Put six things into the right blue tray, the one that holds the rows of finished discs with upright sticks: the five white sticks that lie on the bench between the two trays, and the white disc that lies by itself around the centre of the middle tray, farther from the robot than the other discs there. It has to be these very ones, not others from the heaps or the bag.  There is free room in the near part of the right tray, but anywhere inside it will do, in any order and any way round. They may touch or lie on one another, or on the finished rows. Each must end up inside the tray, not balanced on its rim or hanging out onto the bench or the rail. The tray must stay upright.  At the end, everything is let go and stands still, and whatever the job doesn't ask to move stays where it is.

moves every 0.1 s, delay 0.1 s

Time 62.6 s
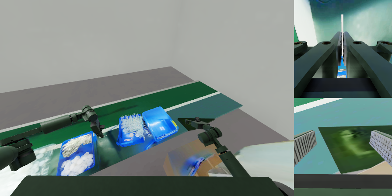C539 R603687391499566575600503498086e611643251 L400703357500600500537500407001e360602296 E500539

hold
hold
L514497502500502499500e507504502
L547489505501506497500e525515505
L578478506503509494500e543525505
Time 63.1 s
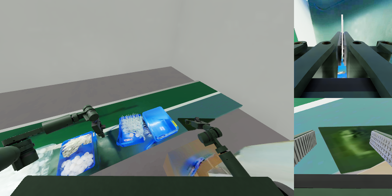C539 R603687391499566575600503498086e611643251 L409701358502600501533500405001e366605296 E500539

L589472504503509492500e552528503
L576473500502506493500e550523501
L549481498501503495500e533514499
L519492498e512505499
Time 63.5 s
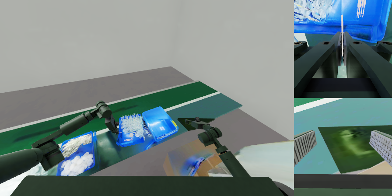C539 R604687391499566575600503498086e611643251 L439690359511599504524501403001e382614297 E500539

L504498499
L500500500
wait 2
L517517499501502498500e514511494
L549548493502505496500e541529481
